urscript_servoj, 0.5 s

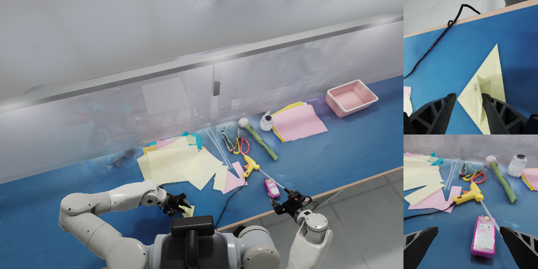R joints -128 -76 150 -122 7 28 71, 260 -406 147, 77 30 -56, 38 -92 3, 82. L joints 4 -36 37 -112 12 -22 -22, 263 37 34, -16 -63 -76, -34 76 -55, 33. Camera -88 -21 1306, 53 -3 -85, -8 -100 -1
servoj([-2.2288, -1.3179, 2.6160, -2.1377, 0.1277, 0.4924, 1.2448]) # right
rq_move(0) # right
servoj([0.0625, -0.6346, 0.6393, -1.9538, 0.2046, -0.3784, -0.3888]) # left
rq_move(153) # left

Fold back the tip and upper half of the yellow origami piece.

servoj([0.0898, -0.5806, 0.6523, -1.9853, 0.1726, -0.3156, -0.3683]) # left
rq_move(253) # left
